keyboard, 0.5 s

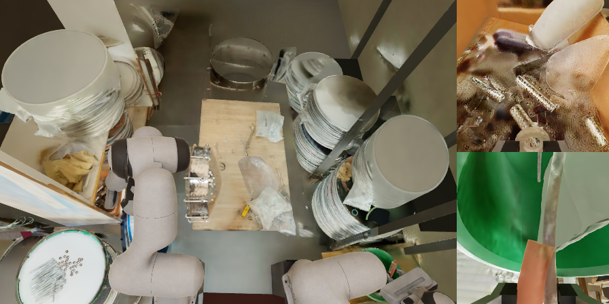R 690 1214 33, -34 57 75, -91 0 -41, 25. L -536 1151 375, -59 81 -1, -5 -2 100, 15. Camera 1205, 0 90 44, 100 0 0

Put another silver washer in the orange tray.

R> d1 f1 x7 L> s1 x4
